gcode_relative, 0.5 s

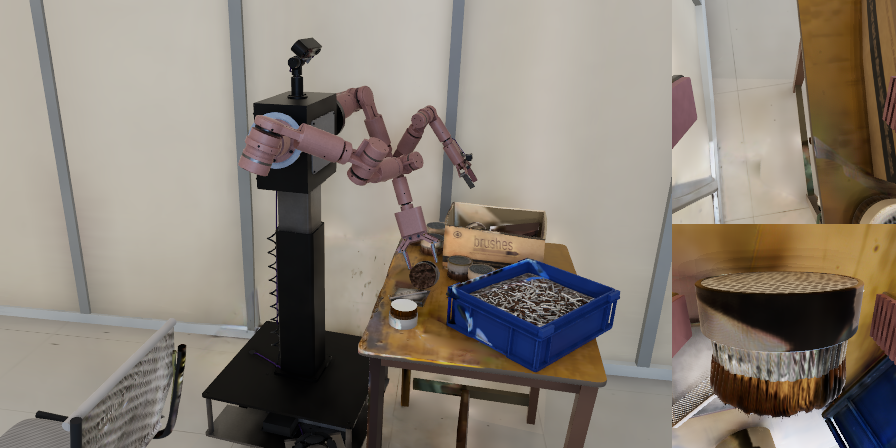R 457 -85 66, 37 -27 -89, 93 10 36, 81. L 551 442 199, 58 0 -82, -1 -100 0, 81. Base. Camera 743 -1853 856, -29 89 -34, 95 31 0

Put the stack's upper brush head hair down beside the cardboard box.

T1 G91 G1 X4.7 Y-2.3 Z-10.0 A0.1 B-0.1 C0.5 S39.9
